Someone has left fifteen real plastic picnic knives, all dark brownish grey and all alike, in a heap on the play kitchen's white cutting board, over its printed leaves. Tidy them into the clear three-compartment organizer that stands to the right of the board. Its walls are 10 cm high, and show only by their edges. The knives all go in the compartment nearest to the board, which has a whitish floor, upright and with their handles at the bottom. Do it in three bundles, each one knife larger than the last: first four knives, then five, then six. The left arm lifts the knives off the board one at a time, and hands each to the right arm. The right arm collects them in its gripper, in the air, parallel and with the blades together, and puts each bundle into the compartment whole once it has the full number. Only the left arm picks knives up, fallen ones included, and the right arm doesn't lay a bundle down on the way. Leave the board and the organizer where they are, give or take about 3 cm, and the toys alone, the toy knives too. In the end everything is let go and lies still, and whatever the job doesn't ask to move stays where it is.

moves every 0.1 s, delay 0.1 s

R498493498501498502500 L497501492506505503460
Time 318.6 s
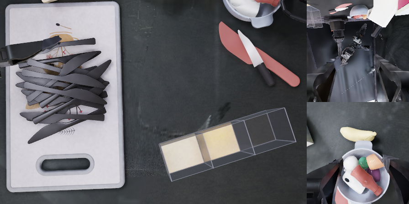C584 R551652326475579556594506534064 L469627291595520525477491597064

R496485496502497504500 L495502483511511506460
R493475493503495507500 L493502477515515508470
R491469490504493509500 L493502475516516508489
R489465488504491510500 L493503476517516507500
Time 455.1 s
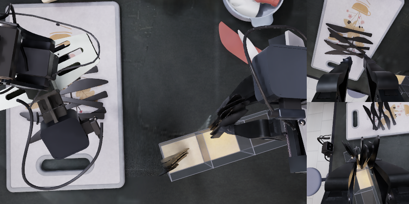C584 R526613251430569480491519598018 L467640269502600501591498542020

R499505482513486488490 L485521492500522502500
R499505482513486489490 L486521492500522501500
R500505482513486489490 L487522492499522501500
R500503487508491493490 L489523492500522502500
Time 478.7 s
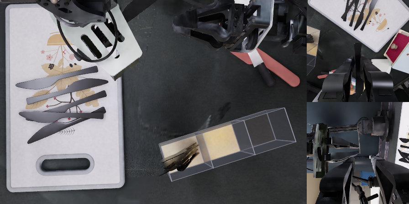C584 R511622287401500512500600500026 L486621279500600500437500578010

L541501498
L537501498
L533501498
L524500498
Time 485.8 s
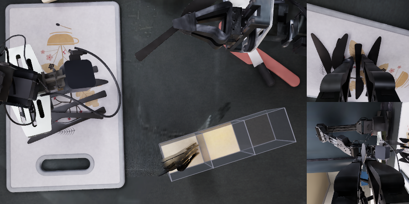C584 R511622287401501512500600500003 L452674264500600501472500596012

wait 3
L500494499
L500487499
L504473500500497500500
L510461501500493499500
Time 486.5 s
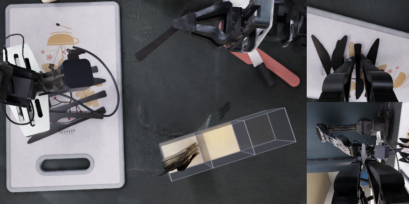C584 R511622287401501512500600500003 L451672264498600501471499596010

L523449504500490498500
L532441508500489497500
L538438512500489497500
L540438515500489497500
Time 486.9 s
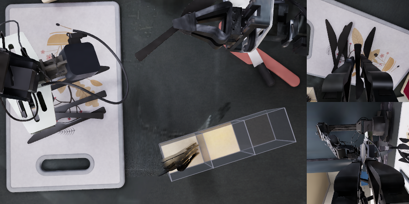C584 R511622287401501512500600500003 L456657265497600501461498592010

L539438518500489498500
L537438521500489498500
L532442521500489498500
L527447521500489498500
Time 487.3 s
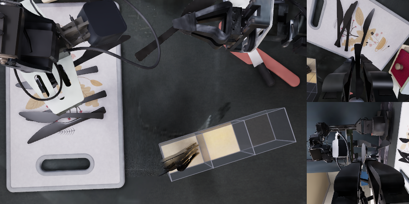C584 R511622287401501512500600500003 L468637272498600500449499586010

L521456518501489498500
L518462515501489498500
L512475509500493498500
L507484505500497498500
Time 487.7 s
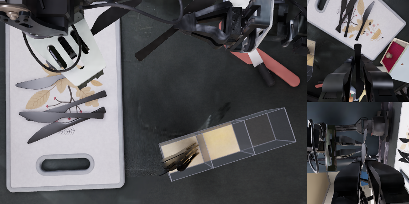C584 R511622287401501512500600500003 L474624277497600500439498579010

L504491503
L504492501
L504492501
L504492501501499497500
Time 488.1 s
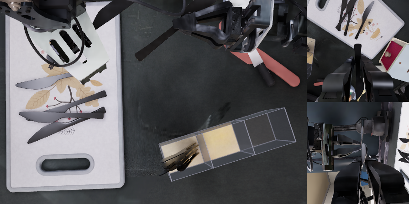C584 R511622287401501512500600500003 L475623278497600500438498578010

L503494501
L502496501
L501497500
L500498500
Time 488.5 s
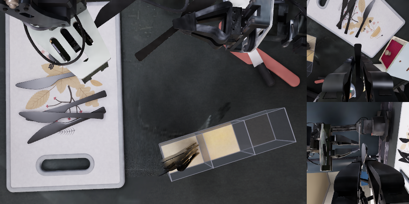C584 R511622287401501512500600500003 L475622278499600500437499578010

hold
hold
hold
hold
hold
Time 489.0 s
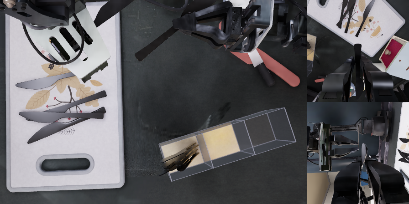C584 R511622287401501512500600500003 L475621278499600501437499578010

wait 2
R500500500500500500528 L508500500
R500500500500500500528 L517500500
R500500500500500500520 L530502499
L538503499
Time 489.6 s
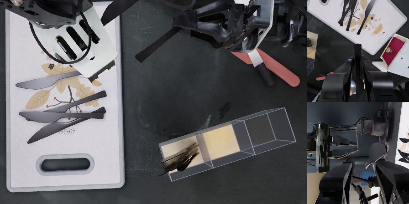C584 R511622287401501512500600500028 L479620278500600501437500578010

L532503499
L533502499
L537502499
L532502499
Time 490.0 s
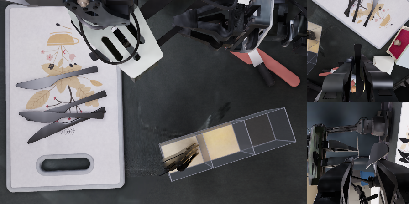C584 R511622287401501512500600500029 L491621278500600501437499577010

L528502499
L529501499
L524501499
L517502499
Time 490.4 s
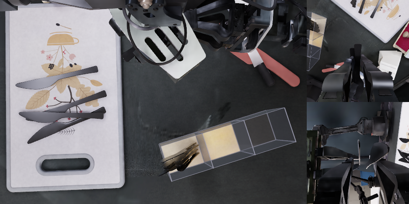C584 R511622287401501512500600500029 L502621278500600501437499577010

R500500500500500500471 L508501499
R500500500500500500471 L503500499
R500500500500500500484
R500500500500500500494
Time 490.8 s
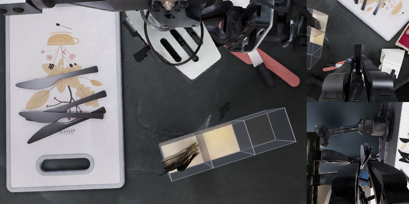C584 R511622287401500512500600500006 L505621278499600501436499577010

R500500500500500500494
R500500500500500500494
L501500500499501500516
L501500499499501500516
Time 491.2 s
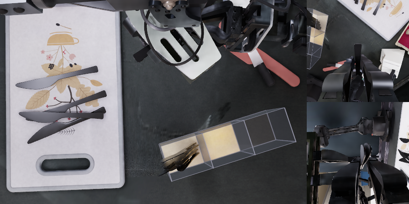C584 R511622287401500512500600500006 L505621278499600501437499577012

L500500499499501500512
hold
hold
hold
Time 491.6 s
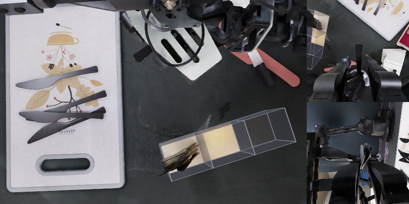C584 R511622287401500512500600500006 L505621278500600500437500578026

hold
L497495500
L496489498
L484487494
L474486490
L468488494500508498500
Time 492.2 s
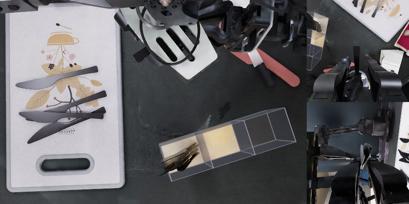C584 R511622287401500512500600500006 L502619278498600500437499578026

L468492497500517499500
L469497501501522499500
L470499502501522500500
L470500504500522500500
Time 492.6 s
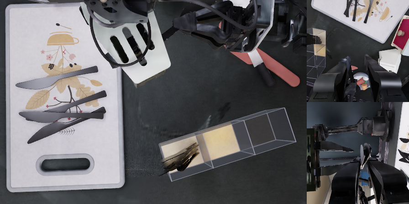C584 R511622287401500512500600500006 L492617278499600500454500589026

L470500505500522500500
L470500506500522500500
L470501506500521500500
L471504506500521500500
